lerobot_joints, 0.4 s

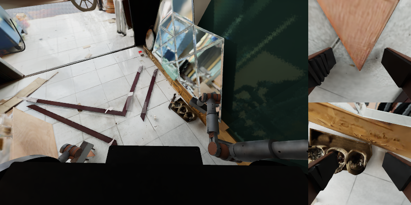R joints -80 102 116 -87 -22 75 30, 617 -371 158, 23 -20 -95, -66 -75 0, 72. L joints -52 -87 92 -102 -2 63 -88, 255 524 23, 1 1 -100, 95 -30 1, 72. Torso joints 28. Base. Camera 157 1 972, 54 1 -84, 1 -100 0
{"right_j1.pos": -80.2, "right_j2.pos": 101.6, "right_j3.pos": 115.8, "right_j4.pos": -86.7, "right_j5.pos": -21.8, "right_j6.pos": 75.3, "right_j7.pos": 30.4, "right_grip.pos": 100, "left_j1.pos": -51.8, "left_j2.pos": -86.6, "left_j3.pos": 92.2, "left_j4.pos": -101.8, "left_j5.pos": -2.4, "left_j6.pos": 62.7, "left_j7.pos": -87.6, "left_grip.pos": 100, "t1.pos": 28.3, "forward.pos": 0.0, "left.pos": 0.0, "turn_left.pos": 0.0}

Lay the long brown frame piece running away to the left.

{"right_j1.pos": -80.2, "right_j2.pos": 101.6, "right_j3.pos": 115.8, "right_j4.pos": -86.7, "right_j5.pos": -21.8, "right_j6.pos": 75.3, "right_j7.pos": 30.4, "right_grip.pos": 100, "left_j1.pos": -51.2, "left_j2.pos": -86.5, "left_j3.pos": 92.1, "left_j4.pos": -104.6, "left_j5.pos": -2.6, "left_j6.pos": 64.8, "left_j7.pos": -87.6, "left_grip.pos": 100, "t1.pos": 28.3, "forward.pos": 0.0, "left.pos": 0.0, "turn_left.pos": 0.0}
